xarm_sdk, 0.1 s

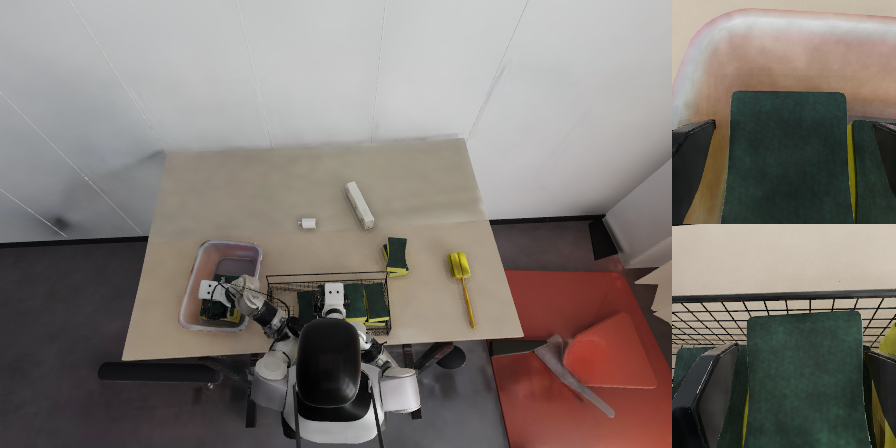R 281 34 78, 78 19 -59, 13 -98 -15, 67. L 238 376 86, -4 77 -64, 100 4 -1, 81. Camera -82 -21 1110, 50 3 -86, 3 -100 -2
right.set_servo_cartesian([280.6, 33.6, 78.0, -166.2, -52.3, -3.3])
right.set_gripper_position(705)
left.set_servo_cartesian([238.3, 376.0, 85.8, -179.0, -50.1, 91.4])
left.set_gripper_position(850)

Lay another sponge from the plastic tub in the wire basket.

right.set_servo_cartesian([280.6, 33.7, 78.0, -166.0, -52.3, -3.4])
right.set_gripper_position(715)
left.set_servo_cartesian([236.7, 381.8, 73.9, -179.0, -49.6, 91.2])
